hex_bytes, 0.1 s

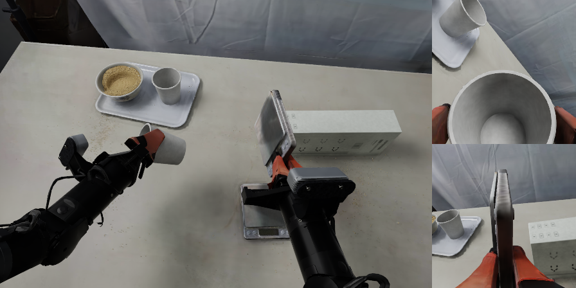R 112 435 221, -14 23 96, 98 19 9, 11. L -134 477 272, 44 33 83, 59 -81 1, 77. Camera 642, 0 86 50, 100 0 0

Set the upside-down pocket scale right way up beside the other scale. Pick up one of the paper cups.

7A87C67F48007C88D8FFF82F80D81B7EA8207743E1
